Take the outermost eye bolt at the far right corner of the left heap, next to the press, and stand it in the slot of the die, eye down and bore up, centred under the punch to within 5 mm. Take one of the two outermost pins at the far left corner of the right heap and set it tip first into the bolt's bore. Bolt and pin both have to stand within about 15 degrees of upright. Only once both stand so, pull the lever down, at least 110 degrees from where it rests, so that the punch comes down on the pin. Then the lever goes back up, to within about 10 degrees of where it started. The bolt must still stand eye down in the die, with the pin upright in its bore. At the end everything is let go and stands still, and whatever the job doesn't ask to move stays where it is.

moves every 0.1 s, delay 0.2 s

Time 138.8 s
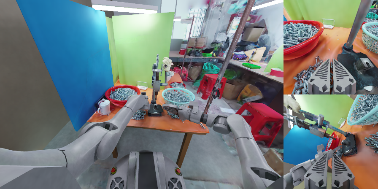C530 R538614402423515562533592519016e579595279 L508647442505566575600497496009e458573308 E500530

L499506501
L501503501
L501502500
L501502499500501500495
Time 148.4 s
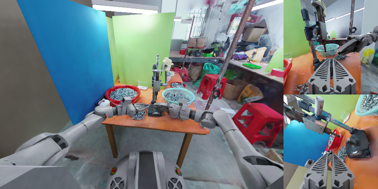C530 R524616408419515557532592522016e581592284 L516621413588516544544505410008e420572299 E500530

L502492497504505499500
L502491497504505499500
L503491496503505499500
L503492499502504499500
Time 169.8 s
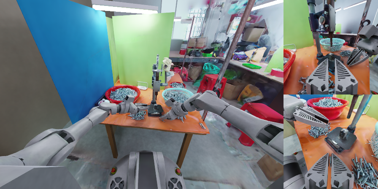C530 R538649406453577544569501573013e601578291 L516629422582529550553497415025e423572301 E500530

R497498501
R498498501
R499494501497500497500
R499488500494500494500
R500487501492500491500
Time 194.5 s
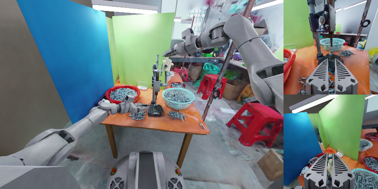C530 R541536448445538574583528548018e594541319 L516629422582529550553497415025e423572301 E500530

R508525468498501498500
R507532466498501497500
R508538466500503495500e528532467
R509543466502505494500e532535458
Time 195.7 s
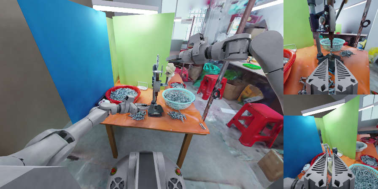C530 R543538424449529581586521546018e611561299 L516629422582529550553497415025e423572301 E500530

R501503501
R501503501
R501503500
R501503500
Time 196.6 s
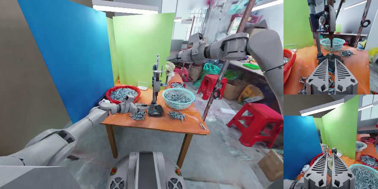C530 R543537428449530581586523546018e609558302 L516629422582529550553497415025e423572301 E500530

R498497530495498499500e490468524
R498499531495498499500e490467522
R501500532495499499500
R501502528495499499500
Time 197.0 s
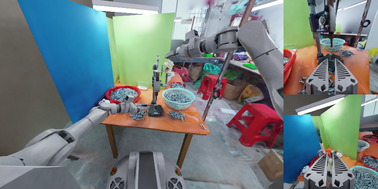C530 R542536439447534578585525547018e605549311 L516629422582529550553497415025e423572301 E500530

R500503525496499499500
R501500521497500499500
R501497519
R503501521
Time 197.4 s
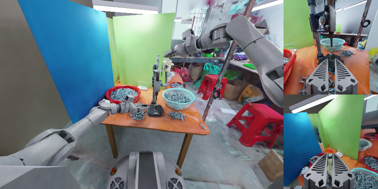C530 R541536449446539575584527547018e599539317 L516629422582529550553497415025e423572302 E500530

R502504523
R502506525
R502506526
R501505517
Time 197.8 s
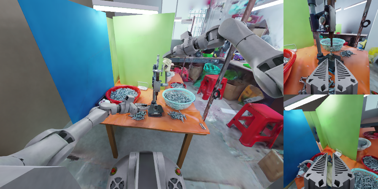C530 R543540458447541574585527545018e594534321 L516629422582529550553497415025e423572302 E500530

R500503508
R500501498
R500501491
R501499483
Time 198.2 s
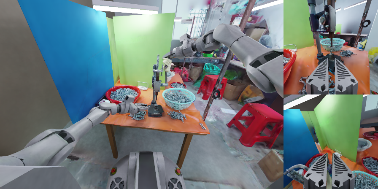C530 R544543463447540575585527546018e591532322 L516629422582529550553497415025e423572301 E500530

R502501479
R503503476
R503504473
R503506473
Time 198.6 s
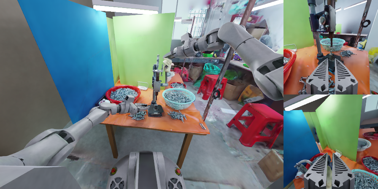C530 R544541456447539575585527546018e596537319 L516629422582529550553497415025e423572301 E500530

R502508476
R502508480
R501508488
R501508490
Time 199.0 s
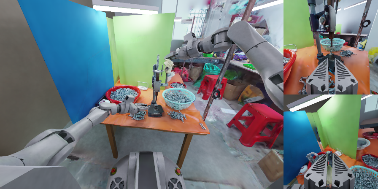C530 R545541447447539575585527546018e602542315 L516629422582529550553497415025e423572301 E500530

R501508489
R501509489e512502492
R501508491e511501492
R503506493
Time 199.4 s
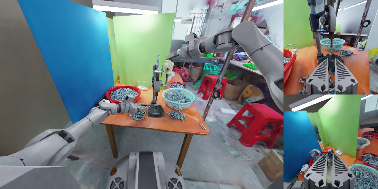C530 R545541443446539575584528546018e605545312 L516629422582529550553497415025e423572301 E500530

R502506493
R502507493
R502506494
R501505496
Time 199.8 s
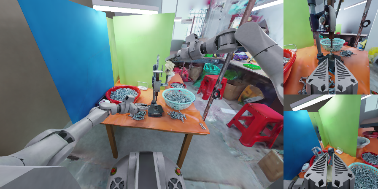C530 R545542440446539575584527546019e608545310 L516629422582529550553497415025e423572301 E500530

R501505498
R501504499
R500504499
R500503500
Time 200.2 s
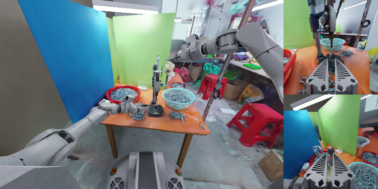C530 R545543439447539575585527546019e609546308 L516629422582529550553497415025e423572301 E500530

R500503500
R500503500
R500503500
R500502500
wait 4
R501504489502501499500
R503507477504502498500
R504513470505504498500
R505517468506505498500
R502515478504503499500
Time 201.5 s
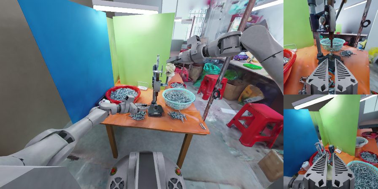C530 R546545433449538577586524545019e613550303 L516629422582529550553497415025e423572301 E500530

R502519479504503499500
R504518475506505498500
R502519477505504499500
R501525478504504499500
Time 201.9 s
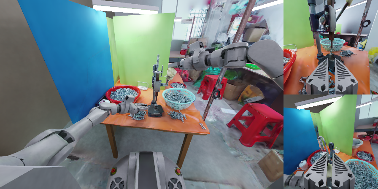C530 R548549423455533583589518542019e620558290 L516629422582529550553497415025e423572301 E500530

R504526477506505498500
R502526477505504499500
R500532479505504499500e499523461
R500533480506506499500e494527460
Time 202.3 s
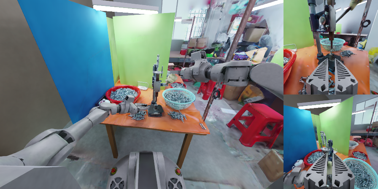C530 R550556415461526588592512537019e624565274 L516629422582529550553497415025e423572301 E500530

R498533480505505501500
R498532483505504501500
R499533486506505500500
R497530488505505501500
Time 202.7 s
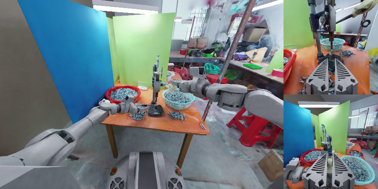C530 R551568408468520593595507532019e623573260 L516629422582529550553497415025e423572301 E500530

R498528492506505502500
R499529495508506501500
R500526496506505501500
R500524501506505502500
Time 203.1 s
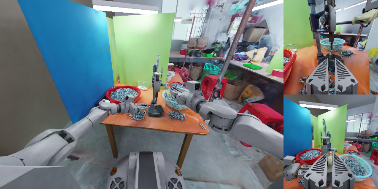C530 R550581404474511596597503526019e618581249 L516629422582529550553497415025e423572301 E500530

R500528505508506501500
R500519505505505502500e475520493
R502513509503505502500e475517499
R501519512503506501500
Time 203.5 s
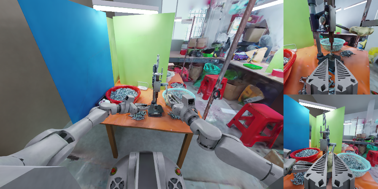C530 R550593404481504598598501519019e609589244 L516629422582529550553497415025e423572301 E500530

R500525513502505502500
R501518514502503502500
R502507511
R501504510
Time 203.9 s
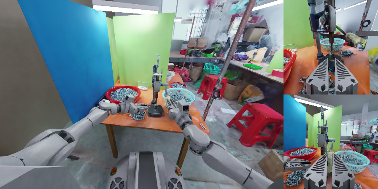C530 R550603408487502599599501513019e600595244 L516629422582529550553497415025e423572301 E500530

R500504510
R499505509
R500501507
R500500506
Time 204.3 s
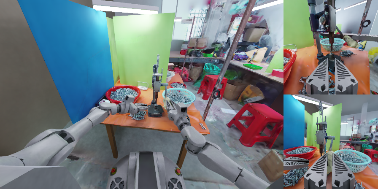C530 R550608411488501599599501512019e597596247 L516629422582529550553497415025e423572301 E500530

R500500506
R500500506
R500499506
R500500506
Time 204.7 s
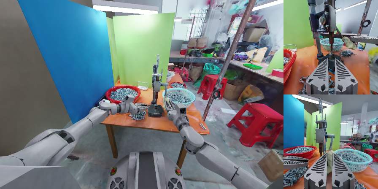C530 R550610413488501599599501512019e595597248 L516629422582529550553497415025e423572301 E500530

R500500506
R500499505
R500497503
R500495502
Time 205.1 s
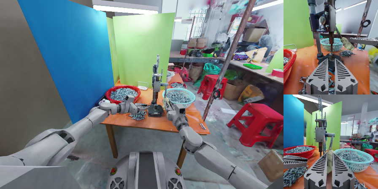C530 R550612414488501599599501512019e594597249 L516629422582529550553497415025e423572301 E500530

R500495502
R500495502
R500495502
R500496501
R500497501
hold
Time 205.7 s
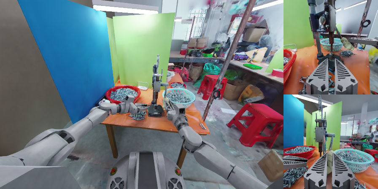C530 R550611415488501599599501512019e594598250 L516629422582529550553497415025e423572301 E500530

hold
hold
hold
R501495496
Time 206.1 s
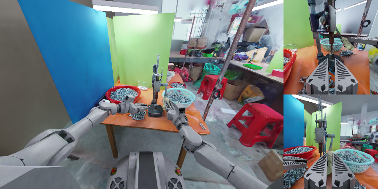C530 R550611415488500599599501512019e594597250 L516629422582529550553497415025e423572301 E500530

R501490491
R503486486
R503483483
R502478481498498499500
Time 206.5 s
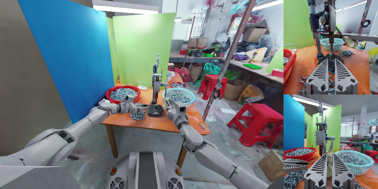C530 R549606413487499599599502513019e596597249 L516629422582529550553497415025e423572301 E500530

R502474481498496499500
R502471483495494499500
R501470486493493499500
R498465491491491499500e529478506
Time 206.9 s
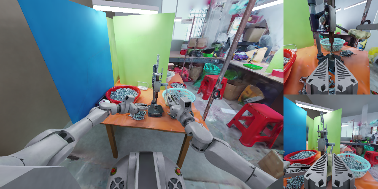C530 R551594407484500599599503516019e604592245 L516629422582529550553497415025e423572301 E500530

R497463496489491499500e526478516
R496461503489491499500
R495457509489490499500
R497452518490491500500
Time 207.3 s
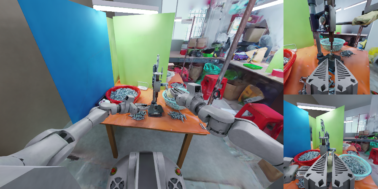C530 R551578405474512596597507525019e615583250 L516629422582529550553497415025e423572301 E500530

R498451525491492500500
R499451533492492501500
R498451538492492501500
R499454543492493502500e485463572
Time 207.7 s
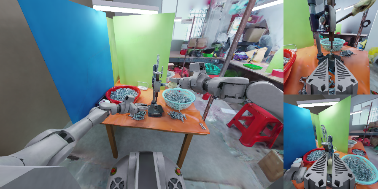C530 R549563411462526589592514536019e620573270 L516629422582529550553497415025e423572301 E500530

R498453545493493502500e477460571
R494463541493493503500
R496469538494494503500
R497478530495496503500
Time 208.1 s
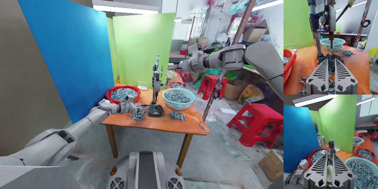C530 R547551427452537580588522543019e615559296 L516629422582529550553497415025e423572301 E500530

R497482530498498502500
R497487533
R497490527
R497489529e486477517
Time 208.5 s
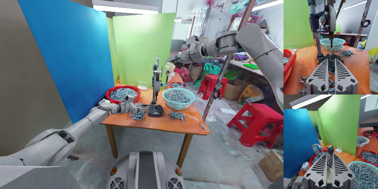C530 R546545440447540575585527546019e607547310 L516629422582529550553497415025e423572301 E500530

R497493534e481475519
R500494525
R498496523
R498500527
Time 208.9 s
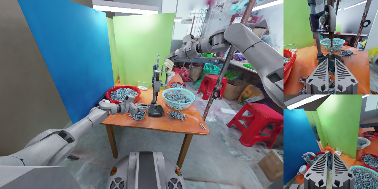C530 R545543451447540575585527546019e600540316 L516629422582529550553497415025e423572301 E500530

R498502528
R498502524
R502497515
R505492507
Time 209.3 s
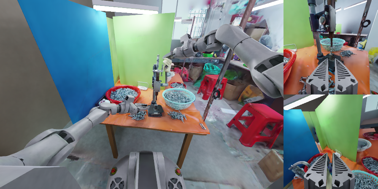C530 R544543461447539575585527546019e593534321 L516629422582529550553497415025e423572301 E500530

R514487499500500500507
R521487493500499500507
R527491490499500499512
R525493490499501499509
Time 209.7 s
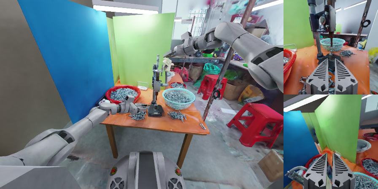C530 R547539463446539575584527547023e591529323 L516629422582529550553497415025e423572301 E500530

R519495491499500500505
R511497494
R509498496499500500508
R510500495499500500508
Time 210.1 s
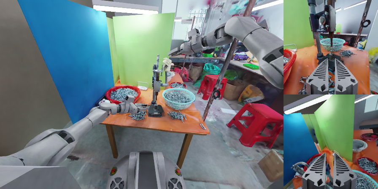C530 R555535460446539575584527546032e596527321 L516629422582529550553497415025e423572301 E500530

R510500495499500500505
R509500496
R507500496
R507501496
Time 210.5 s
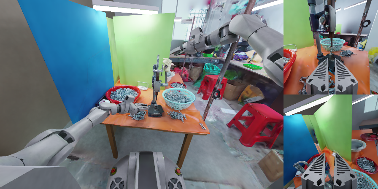C530 R558534459446539575584527546039e597526320 L516629422582529550553497415025e423572301 E500530

R507501496
R506500496
R504501498
R502503499
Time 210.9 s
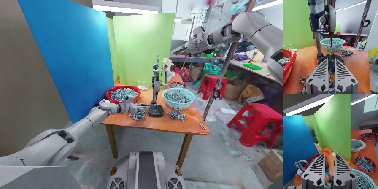C530 R560533457446539575584527546039e599526320 L516629422582529550553497415025e423572301 E500530

R501504499
R501504499
R501504499
R501504499
R501503499
R501503500
R500502500
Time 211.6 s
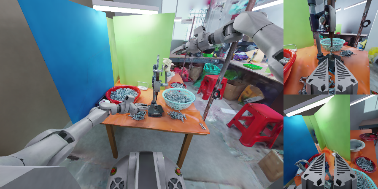C530 R561533457446539575584527546039e599525320 L516629422582529550553497415025e423572301 E500530

hold
hold
hold
hold
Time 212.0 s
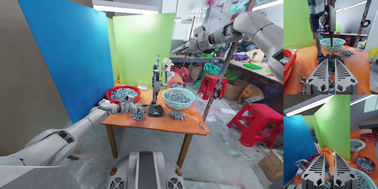C530 R561533457446540574584527546039e599525320 L516629422582529550553497415025e423572301 E500530

hold
hold
hold
hold
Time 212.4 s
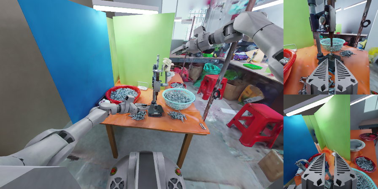C530 R561533457446540574584527546039e599525320 L516629422582529550553497415025e423572301 E500530

hold
hold
hold
hold
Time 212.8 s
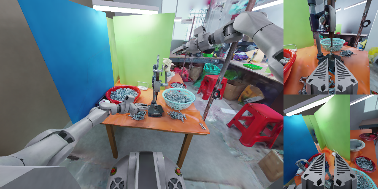C530 R561533457446540574584527546039e599525320 L516629422582529550553497415025e423572301 E500530

done
